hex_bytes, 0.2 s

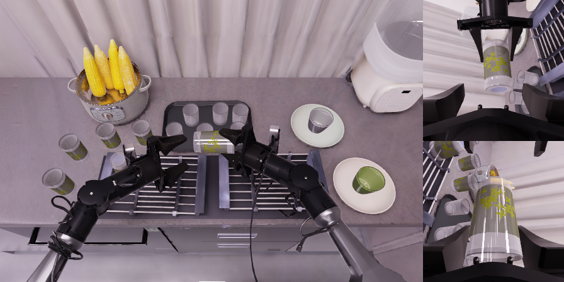R 29 604 358, -75 25 61, -5 -94 33, 60. L -81 578 311, 77 22 59, -1 94 -34, 86. Camera 859, -1 86 51, 100 1 0

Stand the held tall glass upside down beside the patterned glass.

7FA80680580480380774A7FC80D80E7FF80E7D7000
